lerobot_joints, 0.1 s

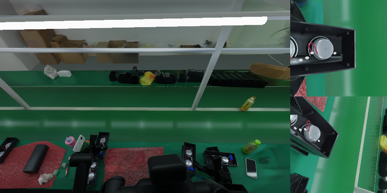R joints 63 -7 -45 -161 -29 42 29, 262 -324 214, 78 23 -58, 27 -96 -2, 108. L joints 12 44 26 -118 39 74 -14, 421 467 120, 60 -6 -80, -10 -99 0, 93. Camera -75 70 1246, 69 0 -73, -3 -100 -3
{"right_j1.pos": 63.2, "right_j2.pos": -6.6, "right_j3.pos": -45.3, "right_j4.pos": -160.8, "right_j5.pos": -29.2, "right_j6.pos": 41.5, "right_j7.pos": 29.3, "right_grip.pos": 100, "left_j1.pos": 12.1, "left_j2.pos": 43.6, "left_j3.pos": 26.2, "left_j4.pos": -118.5, "left_j5.pos": 38.5, "left_j6.pos": 74.3, "left_j7.pos": -13.7, "left_grip.pos": 86}

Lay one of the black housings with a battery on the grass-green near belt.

{"right_j1.pos": 63.2, "right_j2.pos": -6.6, "right_j3.pos": -45.3, "right_j4.pos": -160.8, "right_j5.pos": -29.2, "right_j6.pos": 41.5, "right_j7.pos": 29.3, "right_grip.pos": 100, "left_j1.pos": -6.9, "left_j2.pos": 42.1, "left_j3.pos": 12.3, "left_j4.pos": -109.3, "left_j5.pos": 37.6, "left_j6.pos": 77.1, "left_j7.pos": -8.2, "left_grip.pos": 75}
